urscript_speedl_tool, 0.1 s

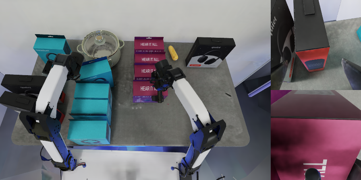R 121 765 378, -25 95 18, 1 19 -98, 78. L -377 707 390, -73 67 9, 13 2 99, 87. Camera 945, 3 90 44, 100 -4 0

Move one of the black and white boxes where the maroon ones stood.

speedl(in_tool([0.003, 0.026, 0.000, -0.49, -0.03, 0.13]), a=5) # right
rq_move(145) # right
speedl(in_tool([0.061, -0.005, 0.131, 0.08, -0.11, -0.08]), a=5) # left
rq_move(1) # left
